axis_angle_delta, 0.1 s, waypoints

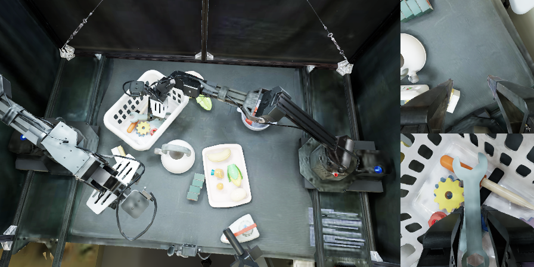R 139 190 43, -25 51 -82, 97 11 -23, 22. L -164 174 219, -9 -17 -98, -84 54 -1, 44. Camera -249 -24 942, 34 2 -94, 6 -100 0

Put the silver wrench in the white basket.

right position: -0.1 0.3 0.8; rotation: 0.94 0.33 0.03 1.3; gripper: 0.0
left position: 0.0 0.0 0.0; rotation: 0.96 0.25 0.11 0.3; gripper: 4.5
